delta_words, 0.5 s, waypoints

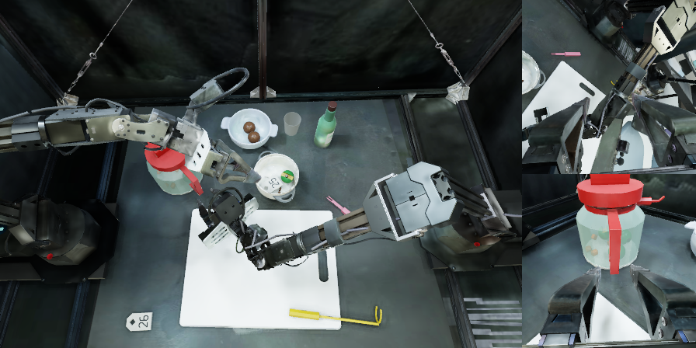R -137 736 298, -66 21 72, 74 0 68, 34. L -25 520 257, 85 51 -11, 33 -68 -65, 50. Camera 811, -1 90 44, 100 1 0

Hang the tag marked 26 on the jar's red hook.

R right 0 L left 73 down 2 near 81 tipnear 8 ccw 3 tipright 15 open 1
